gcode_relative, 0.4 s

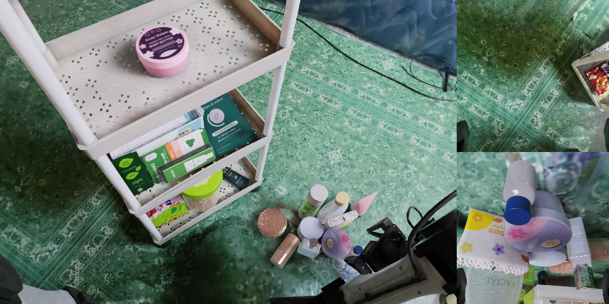R 152 -369 116, 35 31 -88, -69 73 -1, 97. L 269 395 489, 46 -1 -89, 2 -100 2, 98. Camera -35 -34 945, 49 -2 -87, -4 -100 0

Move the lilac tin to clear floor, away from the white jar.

T1 G91 G1 X7.5 Y4.0 Z-15.1 A-0.8 B-0.2 C0.2 S97.9
T2 G91 G1 X0.0 Y0.0 Z0.0 A0.0 B0.0 C0.0 S98.2
